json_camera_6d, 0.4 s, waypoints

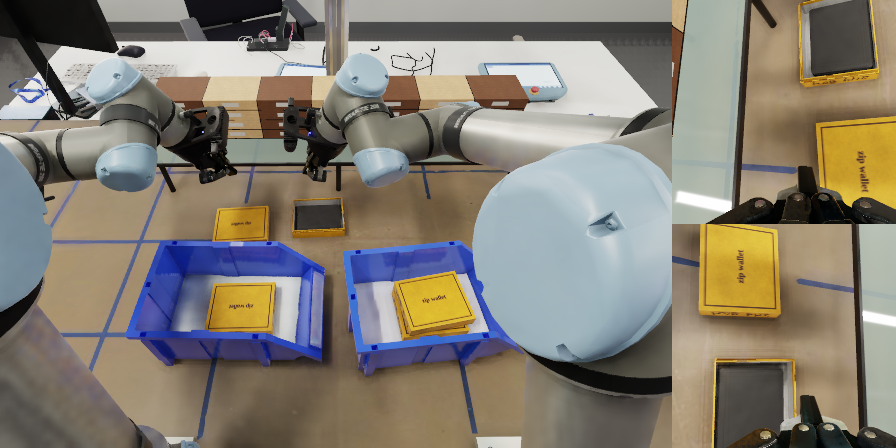R -61 -119 846, -34 34 88, -4 -94 35, 0. L -233 -116 842, 34 32 88, 4 94 -35, 0. Camera 759, 0 -62 -78
{"right": {"position": [-0.061, -0.119, 0.846], "rotation": [-0.939, -0.086, -0.332, -0.038, -0.936, 0.351], "gripper": 0.000}, "left": {"position": [-0.233, -0.116, 0.842], "rotation": [0.939, -0.152, -0.309, 0.036, 0.935, -0.351], "gripper": 0.000}}

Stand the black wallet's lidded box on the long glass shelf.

{"right": {"position": [0.043, -0.070, 0.903], "rotation": [-0.943, -0.227, -0.245, -0.045, -0.640, 0.767], "gripper": 0.000}, "left": {"position": [-0.128, -0.063, 0.899], "rotation": [0.935, -0.297, -0.193, 0.043, 0.636, -0.770], "gripper": 0.000}}
